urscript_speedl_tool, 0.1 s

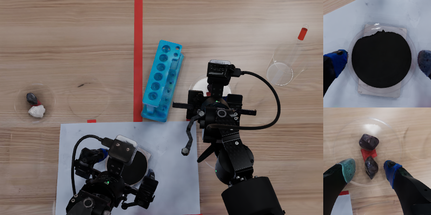R 111 877 294, 6 85 52, 99 -1 -10, 39. L -71 871 152, 25 79 56, 91 0 -41, 92. Camera 899, 0 95 30, 100 0 0

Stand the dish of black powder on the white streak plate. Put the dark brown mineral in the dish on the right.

speedl(in_tool([0.072, -0.006, -0.138, -0.04, -0.06, -0.01]), a=5) # right
rq_move(147) # right
speedl(in_tool([0.049, 0.002, -0.145, -0.01, -0.10, 0.01]), a=5) # left
rq_move(0) # left
